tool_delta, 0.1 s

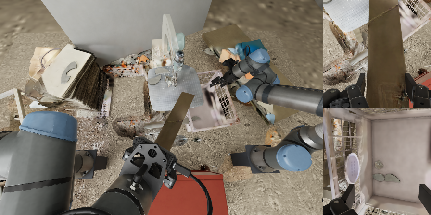R 370 760 470, -34 94 4, 93 33 19, 87. L -8 421 25, 24 86 45, 88 0 -47, 56. Camera 1143, 1 92 38, 100 -1 0

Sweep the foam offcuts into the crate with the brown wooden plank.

R500500500500500500499 L464472487493502511460
